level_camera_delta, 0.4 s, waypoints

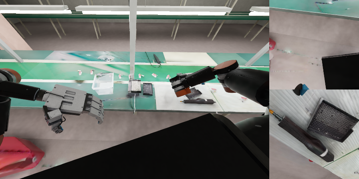R 477 616 544, 16 83 -53, -99 12 -12, 139, tips -101 -33 150, -162 -198 129, -133 -217 126, -103 -234 125. L -284 427 161, -50 86 -9, 65 44 62, 134, tips -104 39 146, -151 196 132, -122 214 131, -90 226 131. Base. Head -17 49. Camera 696, 0 76 65, 100 0 0

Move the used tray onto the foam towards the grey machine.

R522498502497509498503t500500500i500500500r500500500 L500500500500500500502t500500500i501499500m500499500r500499500 B500500500 E500499
